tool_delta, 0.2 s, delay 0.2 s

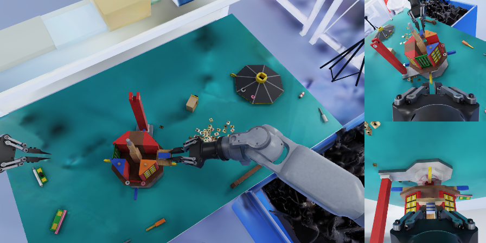R -41 762 262, -86 51 5, -6 0 -100, 18. L -365 661 228, 70 70 17, -10 32 -94, 10. Camera 906, 0 89 45, 100 0 0

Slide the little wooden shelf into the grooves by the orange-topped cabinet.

R489500519500500500482 L500500500500500500499
